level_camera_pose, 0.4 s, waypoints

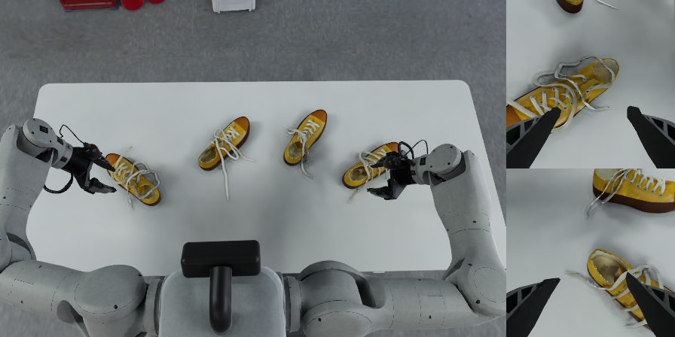R 382 1030 342, -47 87 16, 33 1 94, 82. L -411 1037 337, 52 85 -12, 26 -29 -92, 82. Camera 1157, 2 94 34, 100 -2 0
R595758336453587516533501594082 L397759334552585488526471408082

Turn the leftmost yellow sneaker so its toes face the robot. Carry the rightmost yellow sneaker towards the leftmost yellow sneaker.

R599760340462592504515502599082 L399759337538587467503464407082
